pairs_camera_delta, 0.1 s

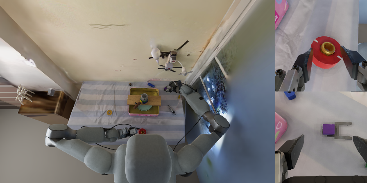R 310 -29 1376, -27 -4 96, 85 -48 22, 78. L 23 357 1179, 69 14 71, 26 87 -42, 43. Camera 1293, -1 -43 -90

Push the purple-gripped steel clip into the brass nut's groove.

R: position x=+4 y=+2 z=+1 rotation rx=-0.1 ry=+0.6 rz=-0.4 grip=+1 | L: position x=+0 y=+0 z=+0 rotation rx=+0.0 ry=+0.0 rz=-0.1 grip=-1
